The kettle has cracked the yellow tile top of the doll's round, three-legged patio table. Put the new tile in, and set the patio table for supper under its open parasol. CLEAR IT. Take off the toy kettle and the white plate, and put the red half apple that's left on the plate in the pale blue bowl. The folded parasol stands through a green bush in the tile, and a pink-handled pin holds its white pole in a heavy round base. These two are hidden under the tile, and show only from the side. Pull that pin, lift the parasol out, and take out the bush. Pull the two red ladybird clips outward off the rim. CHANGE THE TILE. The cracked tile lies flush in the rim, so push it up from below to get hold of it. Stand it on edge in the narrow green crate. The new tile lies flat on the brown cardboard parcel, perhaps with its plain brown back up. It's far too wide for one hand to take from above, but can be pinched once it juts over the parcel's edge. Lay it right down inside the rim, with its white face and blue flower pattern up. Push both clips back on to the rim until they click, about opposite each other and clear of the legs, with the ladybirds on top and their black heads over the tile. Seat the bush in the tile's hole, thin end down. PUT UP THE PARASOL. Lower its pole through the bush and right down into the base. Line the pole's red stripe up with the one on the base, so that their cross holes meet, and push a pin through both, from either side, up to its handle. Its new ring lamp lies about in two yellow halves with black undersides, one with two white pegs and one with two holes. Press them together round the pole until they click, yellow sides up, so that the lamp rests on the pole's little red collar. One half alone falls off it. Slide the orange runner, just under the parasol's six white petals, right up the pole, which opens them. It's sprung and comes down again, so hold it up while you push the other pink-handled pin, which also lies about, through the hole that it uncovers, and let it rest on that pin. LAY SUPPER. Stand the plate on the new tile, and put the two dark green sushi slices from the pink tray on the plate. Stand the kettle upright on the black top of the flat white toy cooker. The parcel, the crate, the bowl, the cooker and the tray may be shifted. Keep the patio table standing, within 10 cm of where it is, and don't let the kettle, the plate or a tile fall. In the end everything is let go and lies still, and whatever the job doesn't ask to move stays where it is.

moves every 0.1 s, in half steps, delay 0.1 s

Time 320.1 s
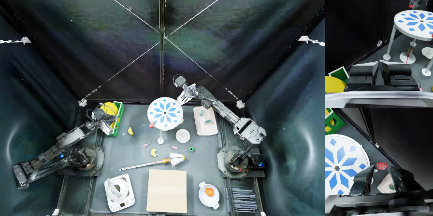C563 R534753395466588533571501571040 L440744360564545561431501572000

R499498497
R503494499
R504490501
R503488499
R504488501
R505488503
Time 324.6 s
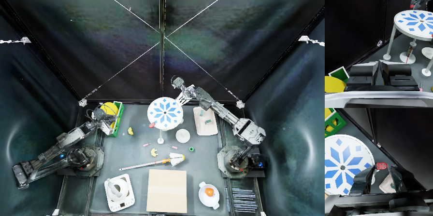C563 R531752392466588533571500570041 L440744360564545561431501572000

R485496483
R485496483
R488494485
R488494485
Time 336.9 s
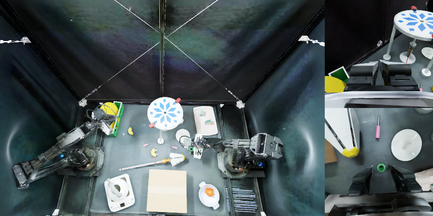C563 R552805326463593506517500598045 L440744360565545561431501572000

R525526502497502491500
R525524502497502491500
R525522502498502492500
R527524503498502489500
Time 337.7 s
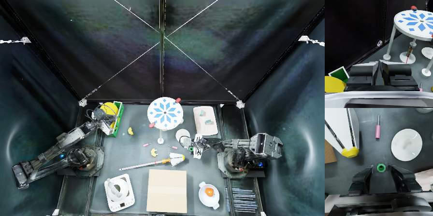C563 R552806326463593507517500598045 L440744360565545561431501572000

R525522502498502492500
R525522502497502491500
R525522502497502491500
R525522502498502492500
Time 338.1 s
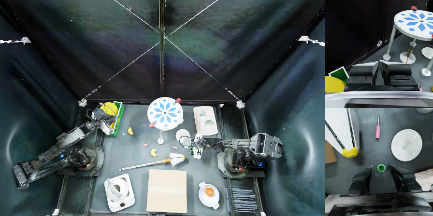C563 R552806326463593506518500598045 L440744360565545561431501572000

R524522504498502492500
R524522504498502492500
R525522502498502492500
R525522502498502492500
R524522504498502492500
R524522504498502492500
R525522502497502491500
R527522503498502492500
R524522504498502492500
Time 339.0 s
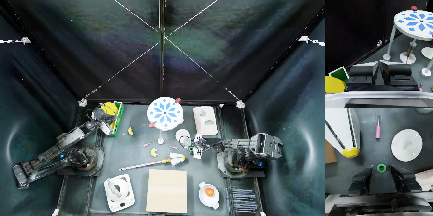C563 R552806326463593506518500598045 L440744360564545561431501572000

R527524503498502489500
R524522504498502492500
R524522504498502492500
R524522504498502492500
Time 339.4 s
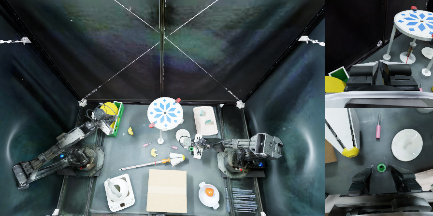C563 R552806326463593506517500598045 L440744360564545561431501572000

R524522504498502492500
R524522504498502492500
R525522502497502491460 L508502496499502502532
R525524502498502489460 L514502490498506503532
R524522504499502490471 L532508481492514509522
R526522505498502492474 L545512472488518514500
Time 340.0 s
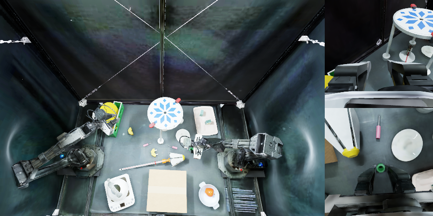C563 R552806325463593506518500598027 L441745359565548560432501573029

R526522505498502492474 L558522464484522521500
R524522504498502492474 L564530458482524524500
R526522505498502492490 L548520467486518517500
R527522506498502489490 L547522466486516517500
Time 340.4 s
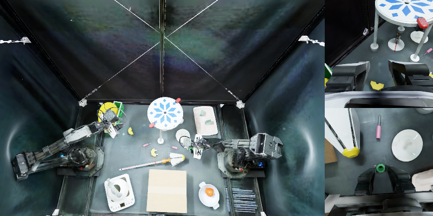C563 R552806325462592506517500599027 L450750353564561546442500581031

R528520504498504489490 L552524462484516521500
R530520505498504489490 L549524463485516519500
R524510507498504492490 L551522459486516517500
R522502507500502493490 L552524458487516520500
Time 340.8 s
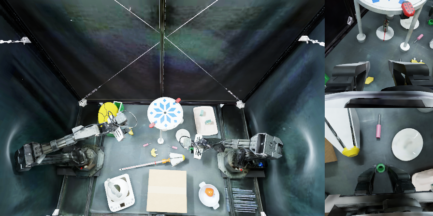C563 R552806325464593506517500599027 L458756347559573534450500587031

R518498509499504494490 L550522457487514520500
R511488512499504494490 L554522452488514518500
R509480516499504494490 L554524452489514519500
R508474517499504494490 L557526447488516521500
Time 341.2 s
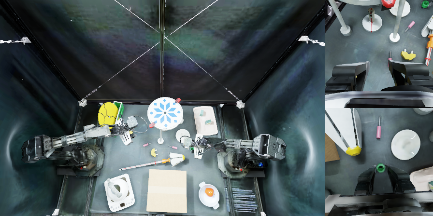C563 R553802325464593506516500599027 L467762339551583523458501591031

R502466523497506493490 L556526444488514521500
R495458526497508493490 L555526446491512521500
R492454531499508494490 L555526446492512519500
R498472525499506494490 L539514459494510513500
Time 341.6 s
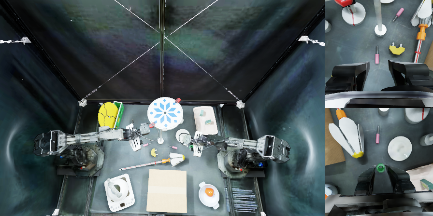C563 R550794327464593506517501598027 L476769330539591514465501594031

R495466530499508494490 L538514461495508511500
R490454534497508493490 L543518457494508513500
R483442539499508494490 L551524448494510516500
R490458534499508494490 L540514454495508511500
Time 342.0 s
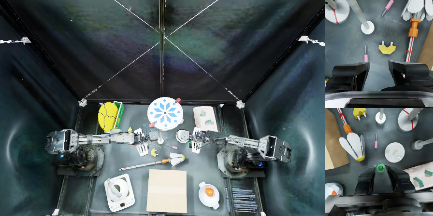C563 R546784330464593506519501598027 L483774323530595509471501596031

R492460533500508493490 L539514456496508509500
R490454537498508492490 L546516456495508511500
R485446541498510492490 L553522449496510514500
R493466536498510492490 L540510457496508509500
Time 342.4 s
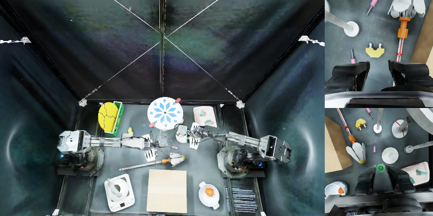C563 R542773333465593506521501598027 L491781316521598505476500597031

R493466536498508492490 L535508461498508506500
R490458541497510493490 L536508464497508505500
R485448545499510494490 L540512457496510507500
R491470539499510494490 L528502468497508505500
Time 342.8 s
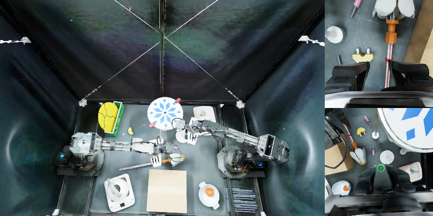C563 R539762337466594507523501597027 L497786309514599502480500598031

R487472542499510494490 L519494474499506502500
R481464550499510494490 L518490481
R481460554500510493490 L517490482498504499500
R472464561499512494490 L512484486
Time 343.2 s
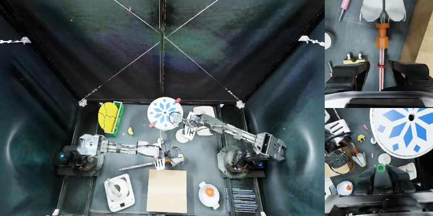C563 R534753342466594508526501597027 L501790305510599501484500599031

R466470566499510494490 L507480490
R468482566499510494490 L504476493
R465490571501510496490 L504476493
R459494576501510496490 L503478495
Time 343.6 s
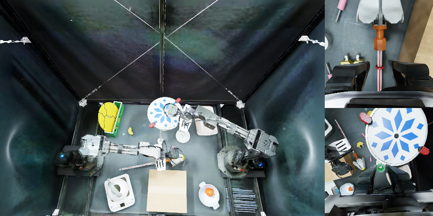C563 R527745349466594509529501596027 L501790305509600501484501599031

R461498573501510496490 L503478495
R460504574499510497490 L503476495
R461506577499510497490 L503476495
R465510575499510497490 L504478493
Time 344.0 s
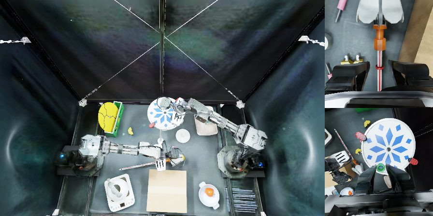C563 R518742358466593511531500595027 L501790305509600501484501599031

R485514555499510497490 L503476495
R490518548499508497490 L503476495
R487518549499506497490 L503476495
R487518552498506499490 L503474495
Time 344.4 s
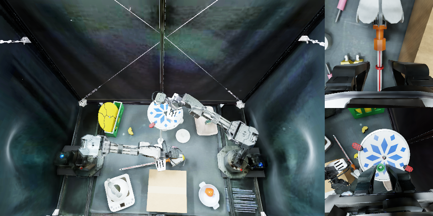C563 R512742364465593512532500595027 L501790305509600501484501599031

R493518546498506499490 L503476495
R499522538499506497490 L503476495
R505526532501504496490 L503476495
R504530529501504496490 L503476495
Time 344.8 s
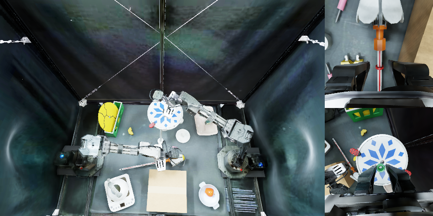C563 R509743367465593512534501594027 L501790305509600501484501599031

R506530530499504497490 L503476495
R507528529498504496490 L503478495
R512526525499504497490 L503476495
R516522523 L503476495
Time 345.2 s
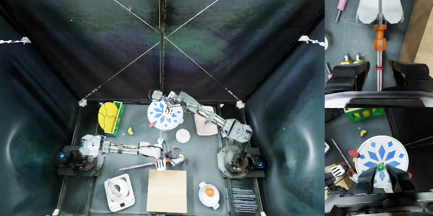C563 R508745368464593512534501594027 L501790305509600501484501599031

R517522521 L503476495
R516518520 L503476495
R517514521 L504476493
R517512521 L501478496
